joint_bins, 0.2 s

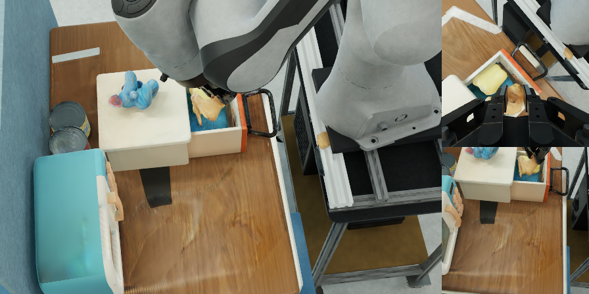R joints -9 -22 17 -166 1 127 92, 254 8 146, -31 -13 -94, -72 68 14, 21. Camera 336 564 1039, -7 -45 -89, -99 16 0

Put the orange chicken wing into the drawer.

127 132 129 128 127 132 130 0
